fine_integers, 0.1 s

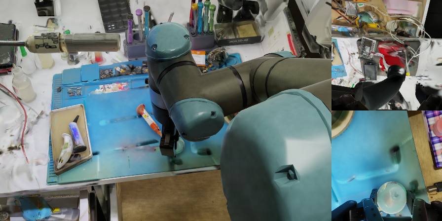R 515 -53 15, 0 0 -100, -96 29 0, 50. L 371 522 416, 48 -1 -88, 1 100 -1, 87. Camera -7 -3 845, 59 -5 -80, -13 -99 -4
51480,-5350,1463,18660,-25237,-46,5037,37079,52231,41552,55,26452,-98,8709

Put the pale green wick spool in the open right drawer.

51302,-5375,3048,18682,-25267,-56,4346,37078,52232,41557,55,26451,-97,8716
